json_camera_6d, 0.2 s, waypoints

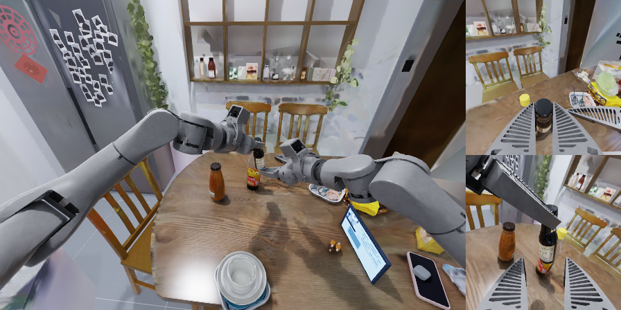R 135 36 699, -38 -3 93, 78 -55 30, 75. L 91 -44 697, 54 2 84, 79 33 -51, 31. Base. Camera 671, 0 -84 -54
{"right": {"position": [0.135, 0.036, 0.699], "rotation": [-0.496, -0.837, -0.230, 0.782, -0.546, 0.300], "gripper": 0.075}, "left": {"position": [0.091, -0.044, 0.697], "rotation": [0.290, -0.943, -0.162, 0.792, 0.332, -0.512], "gripper": 0.031}, "base": [0.000, 0.000, 0.000]}

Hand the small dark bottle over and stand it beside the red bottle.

{"right": {"position": [0.136, 0.038, 0.696], "rotation": [-0.498, -0.836, -0.229, 0.781, -0.547, 0.300], "gripper": 0.076}, "left": {"position": [0.089, -0.048, 0.697], "rotation": [0.289, -0.943, -0.164, 0.793, 0.332, -0.511], "gripper": 0.000}, "base": [0.000, 0.000, 0.000]}
